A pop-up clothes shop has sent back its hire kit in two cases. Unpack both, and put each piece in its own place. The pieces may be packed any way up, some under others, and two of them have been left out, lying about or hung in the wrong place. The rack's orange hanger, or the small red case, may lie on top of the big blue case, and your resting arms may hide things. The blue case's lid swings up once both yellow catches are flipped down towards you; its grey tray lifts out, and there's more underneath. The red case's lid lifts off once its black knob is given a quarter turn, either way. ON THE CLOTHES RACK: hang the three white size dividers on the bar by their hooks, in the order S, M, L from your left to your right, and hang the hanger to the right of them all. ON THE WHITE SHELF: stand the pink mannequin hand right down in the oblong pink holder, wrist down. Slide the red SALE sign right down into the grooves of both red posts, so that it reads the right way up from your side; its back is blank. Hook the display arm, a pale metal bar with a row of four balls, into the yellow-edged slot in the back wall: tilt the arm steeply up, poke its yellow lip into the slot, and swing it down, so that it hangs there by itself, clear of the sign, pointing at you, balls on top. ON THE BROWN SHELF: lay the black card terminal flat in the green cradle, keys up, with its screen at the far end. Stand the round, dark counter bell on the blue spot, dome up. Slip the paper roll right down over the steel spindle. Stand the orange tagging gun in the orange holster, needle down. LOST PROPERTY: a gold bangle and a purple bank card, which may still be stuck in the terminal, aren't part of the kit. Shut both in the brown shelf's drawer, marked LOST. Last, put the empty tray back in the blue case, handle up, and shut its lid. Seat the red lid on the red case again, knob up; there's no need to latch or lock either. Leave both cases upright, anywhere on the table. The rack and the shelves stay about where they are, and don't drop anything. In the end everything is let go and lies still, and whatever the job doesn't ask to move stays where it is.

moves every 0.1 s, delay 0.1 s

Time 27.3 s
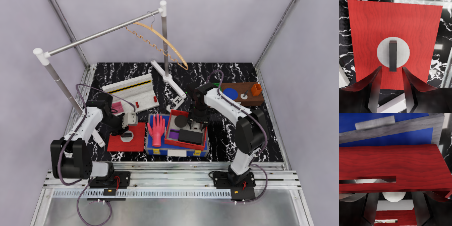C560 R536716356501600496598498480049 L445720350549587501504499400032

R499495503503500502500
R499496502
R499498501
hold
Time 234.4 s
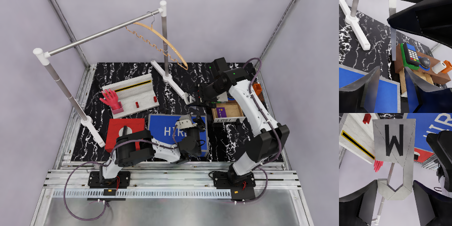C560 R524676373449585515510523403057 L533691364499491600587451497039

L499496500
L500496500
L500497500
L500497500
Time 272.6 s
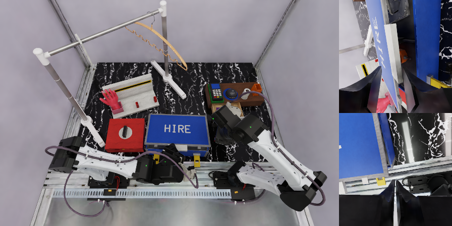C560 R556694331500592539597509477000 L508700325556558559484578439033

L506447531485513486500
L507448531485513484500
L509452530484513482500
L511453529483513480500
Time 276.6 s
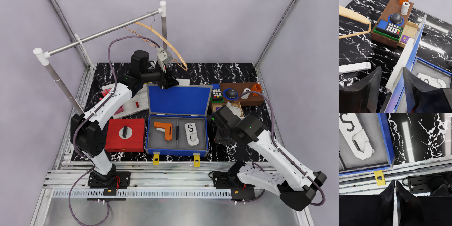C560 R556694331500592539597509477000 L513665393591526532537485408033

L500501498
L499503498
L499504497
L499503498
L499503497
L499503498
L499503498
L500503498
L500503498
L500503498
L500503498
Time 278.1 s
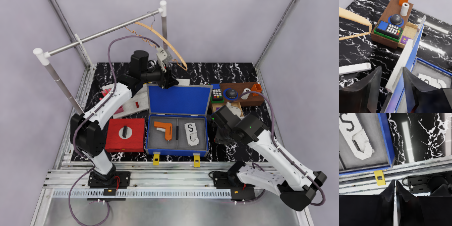C560 R556694331500592539597509477000 L513666393591526532537484408033

hold
L500499496499500501500
L499497493497500501500
L499490494497500502500
L499482497
L499476500
L499479502
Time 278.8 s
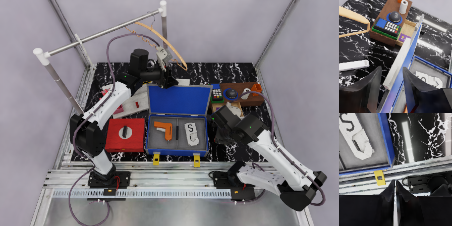C560 R556694331500592539597509477000 L512661392591528531537483409033

L497491499498501504500
L495498496497502508500
L488505487497503514500
L482510478497505519500
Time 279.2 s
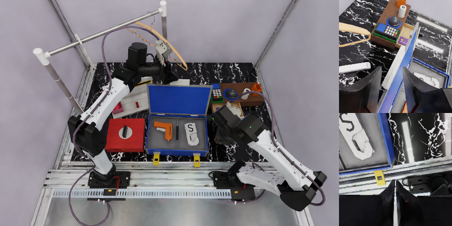C560 R556694331500592539597509477000 L511657391590530531536484408033

L476513470499507523500
L473512465501509525500
L474517466503511525536
L477521467505513525536
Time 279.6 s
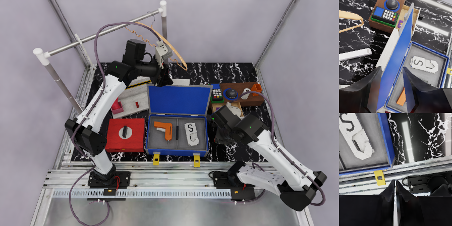C560 R556694331500592539597509477000 L504656383585547525532492406043

L483531469506516523527
L487537471506518522500
L489543476506518519500
L490549478504518518500
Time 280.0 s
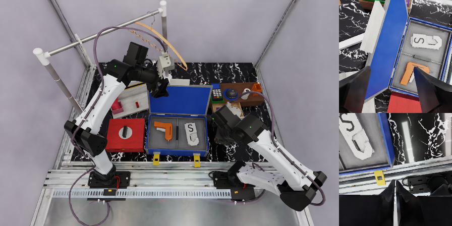C560 R556694331500592539597509477000 L500665375577561516518502402069

L492544481503515515500
L493541483504515513500
L493541483504515513500
L493541483503514512500
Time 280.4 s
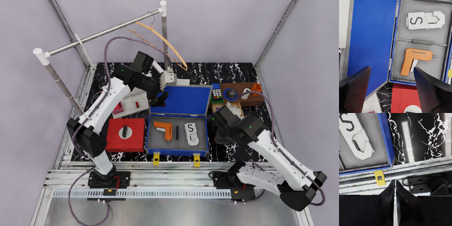C560 R556694331500592539597509477000 L497679370570571506504504400069

L494541482502514512500
L494542481502514512500
L494540482502514512500
L495542483502514512500
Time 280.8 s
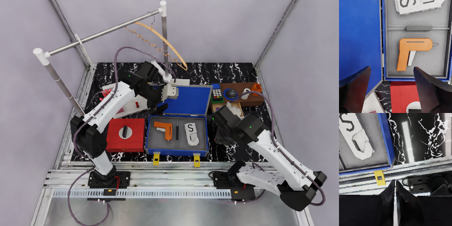C560 R556694331500592539597509477000 L495692365561579496491502400069

L496539485502513510500
L496539486502512510500
L497529491501509507500
L500525495502507505500
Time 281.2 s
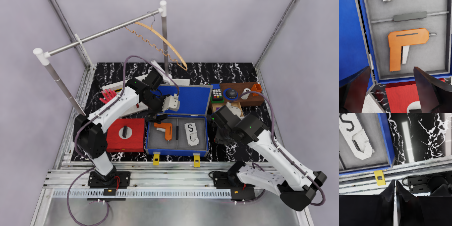C560 R556694331500592539597509477000 L494702361553584490481501402069

L501524497501505504500
L502527495500505504500
L502526494500504504500
L502523495500504504500
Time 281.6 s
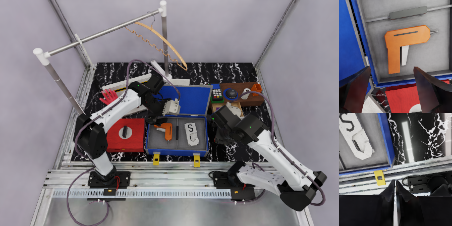C560 R556694331500592539597509477000 L494706360552585490478502403069

L501522495499503504500
L500520495498503503500
L499520493497502504500
L498520492496502504500
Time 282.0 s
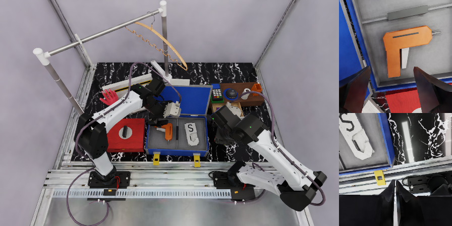C560 R556694331500592539597509477000 L494709360551585490477502403069

L498518492497502504500
L499516493497502503500
L499514493498502503500
L499512494498502503500
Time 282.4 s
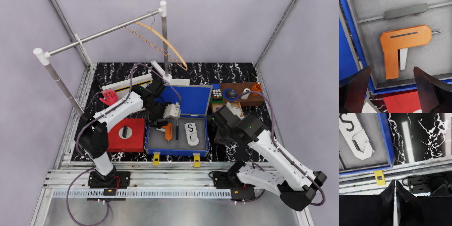C560 R556694331500592539597509477000 L494711359550586489477501403069

L499512494498502503500
L499511494498502503500
L499511494498502503500
L499510494498502503500
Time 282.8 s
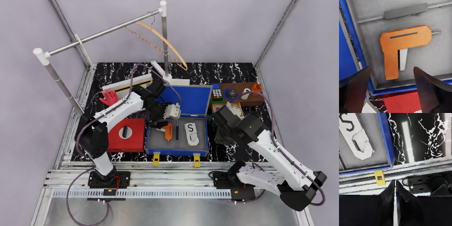C560 R556694331500592539597509477000 L494712359549586488476500403069

L498507497
L499503499
L499501500
L499500499
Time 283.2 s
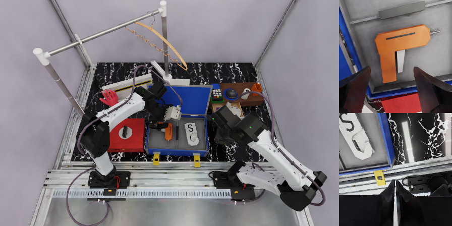C560 R556694331500592539597509477000 L494714358548587486475499403069

hold
L502505501500500499500
L504510503501500498500
L505514503
L506514503
L506512503
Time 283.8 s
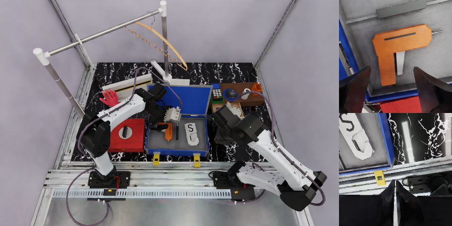C560 R556694331500592539597509477000 L494718358547587486474498403069

L507510503
L506506503
L506506503
L505506502
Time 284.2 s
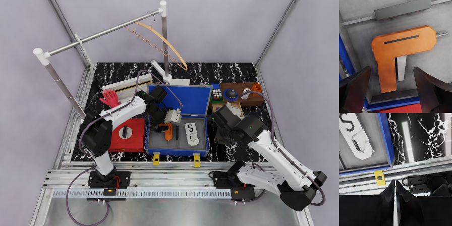C560 R556694331500592539597509477000 L494721358548587486474499403069

L505507501
L504507500499500500500
L503507499
L502506499
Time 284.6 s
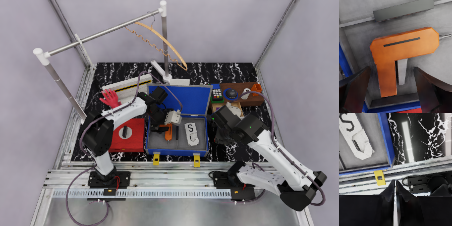C560 R556694331500592539597509477000 L495723358547587486473498404069

L502503499
L502501500
L503499501
L503498501
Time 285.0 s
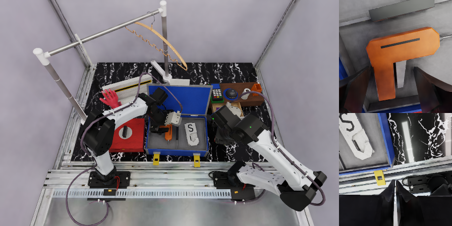C560 R556694331500592539597509477000 L494725357547587485473498404069

L503499501
L502499501
L502499501
hold
hold
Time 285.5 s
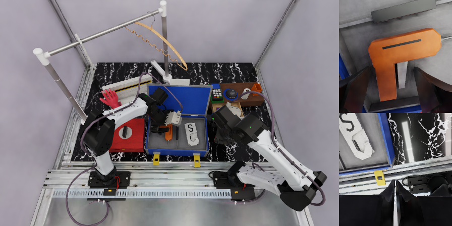C560 R556694331500592539597509477000 L495724358548587486473499404069

hold
L500499499499499500461
L500499499499499500461
L500499499499500500472
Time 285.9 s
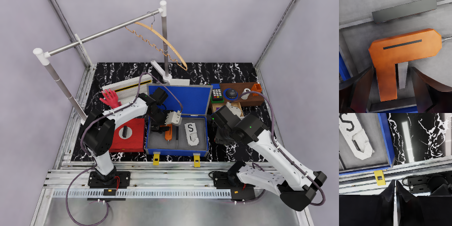C560 R556694331500592539597509477000 L495724358548587486474499403046

L500499499499500500485
L500499499499500500485
L500499499499500500485
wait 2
L499500498
L498500496498500501490
L497493495
L497486494497500502490
L499480498499500501490
L503475502501500499490
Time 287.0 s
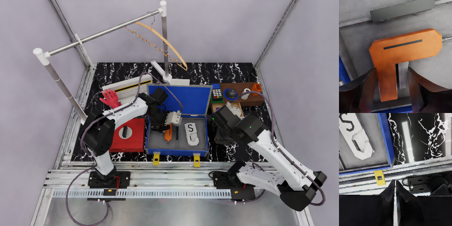C560 R556694331500592539597509477000 L494723356546587483474495403046

L505478506503500497490
L505483505503500497490
L503487503503500498490
L503488503503500498490
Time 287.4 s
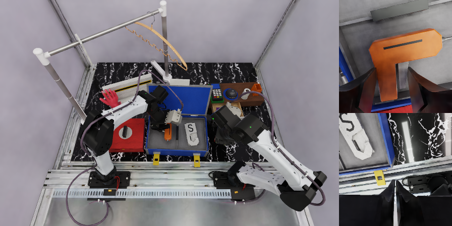C560 R556694331500592539597509477000 L494721356546587483474495403046

L504488504503500497490
L504488505503500497490
L504488505503500497490
L504489504503500497490
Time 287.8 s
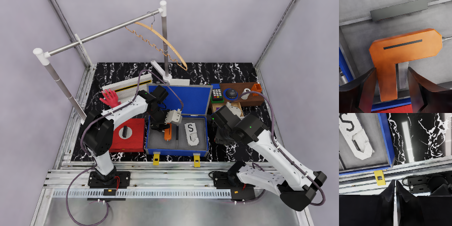C560 R556694331500592539597509477000 L495720357546587484474496403046

L502492502
L501495500
hold
hold
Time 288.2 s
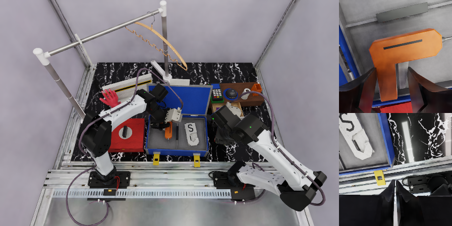C560 R556694331500592539597509477000 L495718358548587486474499403046

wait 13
R493495502500495503540 L502496502502501498490
R486491503499491506540 L504490503505501495490
R476481508500485512540 L506478503509502489490
R467470514501481517512 L507467501513502485490
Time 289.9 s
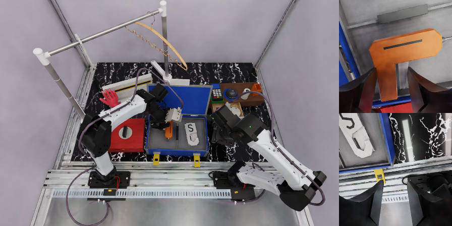C560 R554695331497593536598510481041 L496716358550586488474501403046

R460459520503478521508 L507458498515504481490
R457455521504476523500 L509455498515505478490
R456455521504475523500 L512457499515507477490
R457454520505475524500 L513460499514508477490
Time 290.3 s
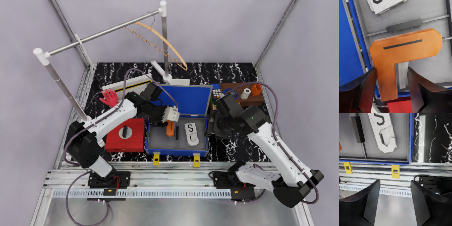C560 R545685337475591533596528495049 L499703356566575497473520406046

R457453519505475524500 L514461500514508478490
R457452519505476524500 L514459501515508477490
R458451519505476524500 L514457501516508477490
R459451520506477524500 L514456501516508476490
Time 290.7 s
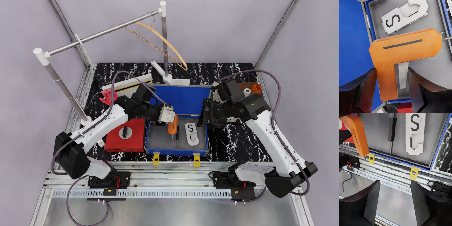C560 R534674343453584527588545512049 L502692354580560499473536411046

R462453520507479523500 L513457502516507477490
R465455520508481522500 L512459502515507478490
R468464517508485518500 L510468502512505482490
R473473513508488515500 L507476503509503486490
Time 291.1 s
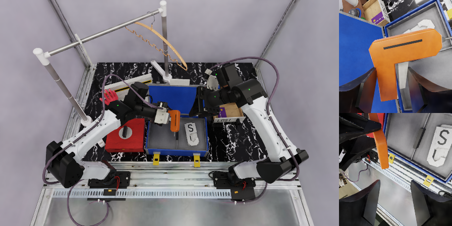C560 R525664350437575520577559524049 L505680353591542500475552418046

R477481509507491512500 L505483504507502490490
R480483508507493510500 L503488505505501493490
R483484507507494509500 L501492506504500495490
R485488504505494507500 L500495505503499496490
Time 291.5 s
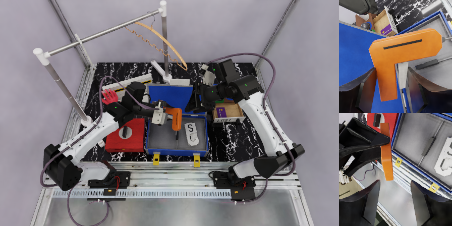C560 R521663353432571519573562527049 L507676352593536498477556421046

R486490500504495506500 L499497505503498497490
R487493498503495505500 L498498505503498498490
R487496497503495504500 L498499505503498498490
R489497498502496504500 L498499505503498498490
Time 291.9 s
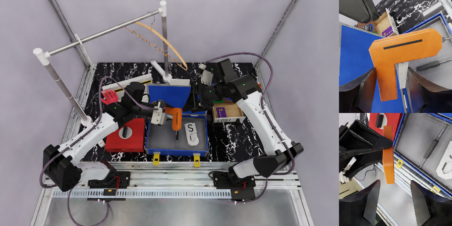C560 R520663352431570519572563530049 L507676352594534498478557421046

R491497499502497504500 L498500505502498499490
R493496500502498504500 L499499504
R493494501502498504500 L500498503
R493493500502498504500 L500499502
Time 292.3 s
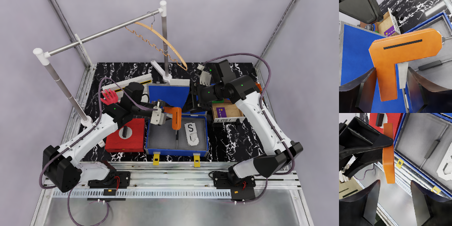C560 R519664352431570518572563530049 L507676353594533500479559422046

R493493500502498504500
R494493500502498504500
R495494499501498503500
R497496499
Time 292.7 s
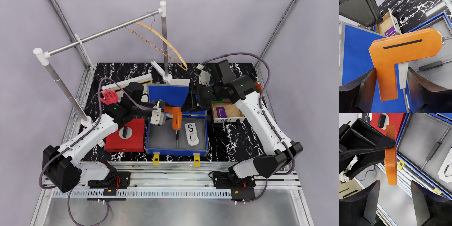C560 R518663353429568518570564532049 L507676353594533500479559422046

R498497499
R499498499
hold
hold
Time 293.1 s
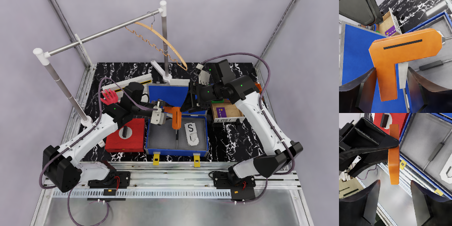C560 R517663352428567517569565532049 L507676353594533500480559422046

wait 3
R497501501
R492503501
R489506501500499500500
R488510502
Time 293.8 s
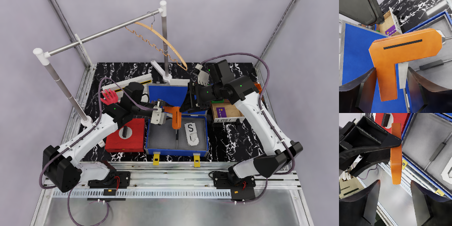C560 R515662351427567516568566534049 L507676354594533501480559422046

R490513503499500498500
R492515504499500497500
R494516504498501497500
R496517505499502497500
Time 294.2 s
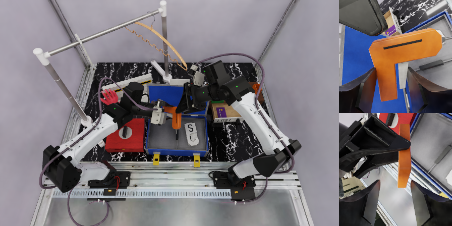C560 R512663351426566514566566535049 L507676354594534501480559422046

R497517505499502497500
R497517505499502497500
R497516505500502497500
R497517505500503497500
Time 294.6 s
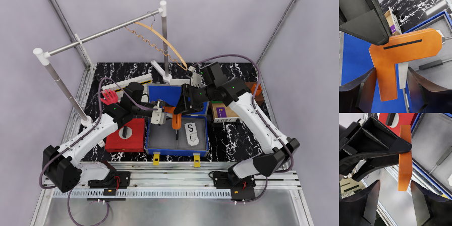C560 R510665350426566514566567535049 L506676353594534501480558422046

R497518505500503496500
R497517505500502497500 L501497501
R496515505501502497500 L501496501
R496515505500502498500 L501496501
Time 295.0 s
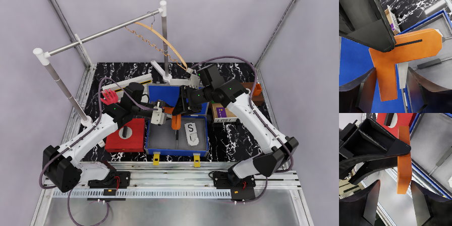C560 R508667351426566514566566535049 L506677353594535501479557421046

R497516503500502497500 L502496500
R498517502499502497500 L502496500
R500515503499502496500 L501497500
R502513504499502496500
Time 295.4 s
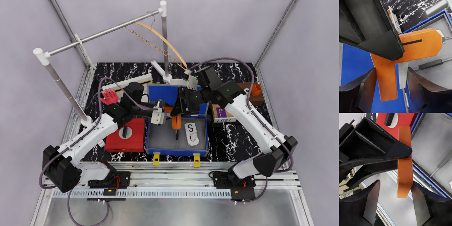C560 R507669350426566513566567535049 L506676354594534501480559422046

R503511505500503497500
R503511505500503497500
R503511504500502497500
R504511504500502496500
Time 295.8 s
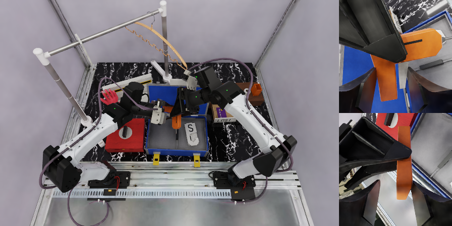C560 R507670350427567513566566535049 L506676354594534501480559422046

R503509503500502497500
R503506503
R502505502
hold
